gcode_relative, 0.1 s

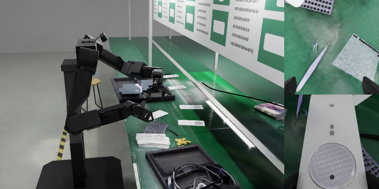R 333 -235 98, 63 46 -63, 59 -81 -1, 74. L 424 -9 121, -14 -40 -91, -94 33 -1, 76. Camera 88 -1758 806, 13 93 -34, 99 -14 0

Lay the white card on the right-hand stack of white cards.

T1 G91 G1 X-10.0 Y-13.6 Z-0.9 A-0.3 B0.1 C-5.4 S64.0
T2 G91 G1 X3.5 Y-0.4 Z-4.8 A3.7 B-1.8 C-3.6 S68.5
